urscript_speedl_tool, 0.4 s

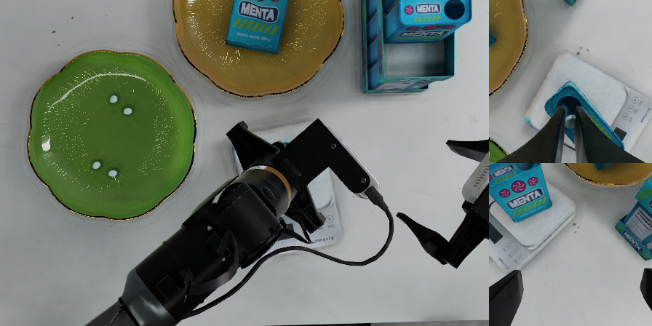R 213 647 -23, -53 77 35, 56 2 83, 99. L 41 657 3, 25 94 22, 65 1 -76, 7. Camera 805, -2 100 0, 100 2 0

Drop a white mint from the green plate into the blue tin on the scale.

speedl(in_tool([0.000, 0.000, 0.000, 0.00, 0.00, 0.00]), a=5) # right
rq_move(0) # right
speedl(in_tool([0.006, -0.003, 0.007, 0.00, 0.00, 0.00]), a=5) # left
rq_move(246) # left
